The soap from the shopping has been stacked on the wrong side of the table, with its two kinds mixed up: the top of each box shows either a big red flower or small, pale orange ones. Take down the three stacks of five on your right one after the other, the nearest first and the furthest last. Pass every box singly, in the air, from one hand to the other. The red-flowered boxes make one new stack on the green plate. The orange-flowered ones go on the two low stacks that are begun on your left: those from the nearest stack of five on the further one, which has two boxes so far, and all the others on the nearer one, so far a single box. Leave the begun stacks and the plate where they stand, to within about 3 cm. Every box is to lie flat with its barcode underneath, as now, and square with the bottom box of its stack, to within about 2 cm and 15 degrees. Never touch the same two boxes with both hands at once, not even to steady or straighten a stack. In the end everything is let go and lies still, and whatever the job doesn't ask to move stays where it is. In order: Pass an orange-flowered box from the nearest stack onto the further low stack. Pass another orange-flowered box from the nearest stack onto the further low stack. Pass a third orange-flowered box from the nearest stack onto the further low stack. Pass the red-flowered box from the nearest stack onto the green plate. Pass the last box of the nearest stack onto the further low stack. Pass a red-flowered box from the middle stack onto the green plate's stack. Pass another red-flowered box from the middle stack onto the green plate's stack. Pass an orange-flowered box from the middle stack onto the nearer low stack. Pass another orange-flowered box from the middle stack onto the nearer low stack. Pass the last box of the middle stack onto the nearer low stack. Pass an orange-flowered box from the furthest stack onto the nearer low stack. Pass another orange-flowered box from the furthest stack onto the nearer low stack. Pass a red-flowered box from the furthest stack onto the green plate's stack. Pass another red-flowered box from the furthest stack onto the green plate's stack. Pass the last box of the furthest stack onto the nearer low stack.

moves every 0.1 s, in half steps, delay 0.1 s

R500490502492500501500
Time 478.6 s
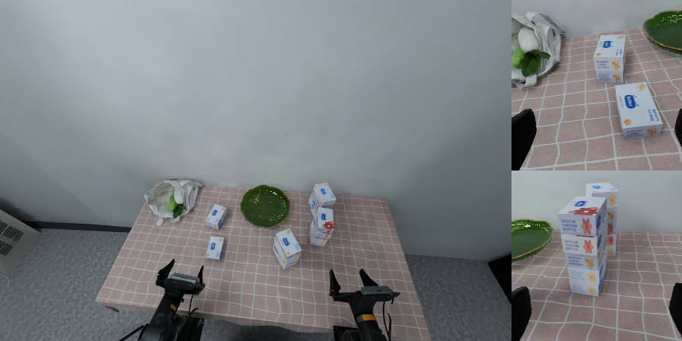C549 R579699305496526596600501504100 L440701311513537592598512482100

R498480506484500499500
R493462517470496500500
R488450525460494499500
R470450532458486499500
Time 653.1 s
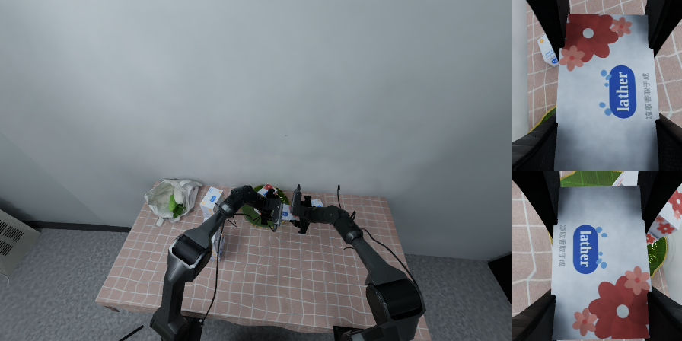C549 R538697360455578545522461589054 L525697362565575514476537410054

R504500502502502500540
R508500499502502500540
R520496495500508502540 L492500503498494500490
R529500488494512504520 L484498505496486498490
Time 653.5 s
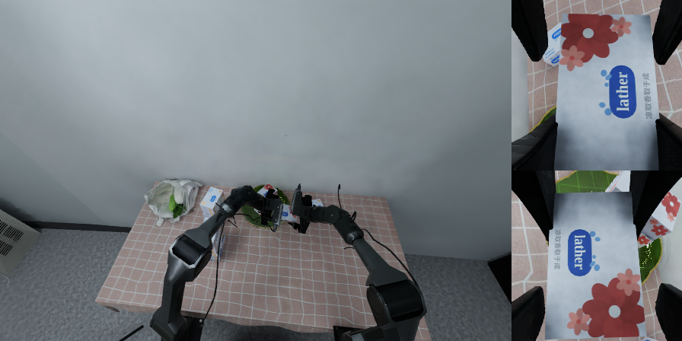C549 R538695361455576547523459588095 L525698362565575514476538410054

R555512490488524507500 L479496510490474497490
R574524495485536511500 L475488512488462495490
R581538504481544513500 L473480514485456493490
R579546514481546513500 L471478516485452493490
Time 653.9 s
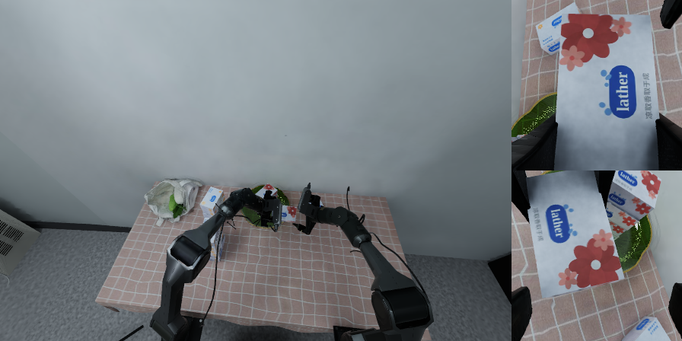C549 R548695361459576551540465584099 L523699362563575518491531405054

R576552520481548513500 L469478518485452493490
R574560525481548513500 L469480518483452493490
R572570527479548514500 L471478518483452493490
R572572527479546514500 L471478518484452495490
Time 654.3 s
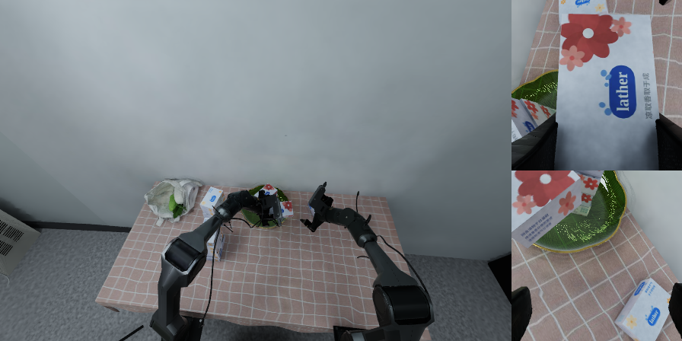C549 R559700365467576556564474572099 L520698363559576525515520403054

R570574527479546514500 L473476520486452495490
R568572529481546513500 L473474520486452495490
R566570531481546513500 L475474520485454493490
R567568533483546511500 L477472520487454493490
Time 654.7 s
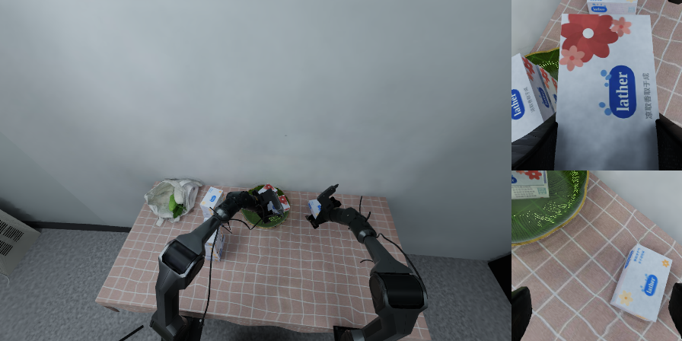C549 R568709370475578557583487554099 L516697366553579531540510409054

R562566531485544511500 L482472523489456493490
R556562528485538509500 L486468523492460495490
R548554521486530507500 L488468523496466494490
R537548515488526505500 L490474521496472494490
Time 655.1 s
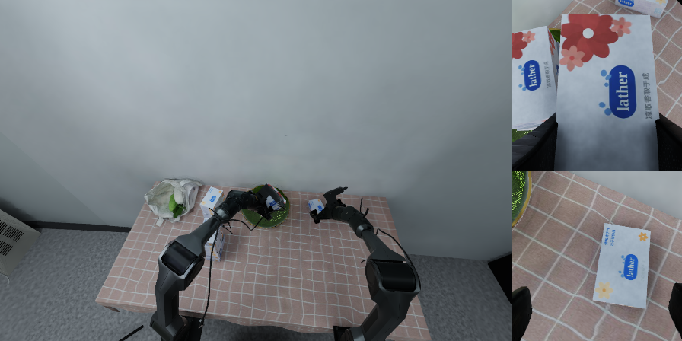C549 R576717375482581556594497534099 L514696368547581536559502419054

R529546508490520503500 L491482517496476496490
R523542506492518503500 L493486517496480496490
R518538503492514501500 L495490514498484498490
R516532501492510501500 L495494512498488498490
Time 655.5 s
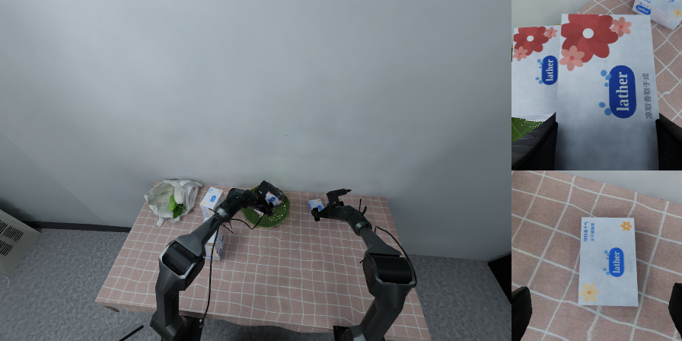C549 R579721377486582555597501523099 L513695370544581538568498427054

R512530501494504498500 L495494514500492500490
R508532501 L495492518
R508534501 L494492523
R506532502 L492492525
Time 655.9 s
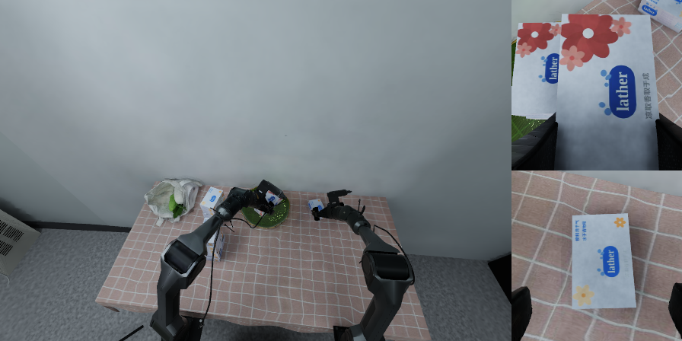C549 R580724377487583555598502521099 L513696371543582538570497428054

R506526500 L491490519
R504520498 L491490517
R504518496 L491488513
R504518496 L491488513
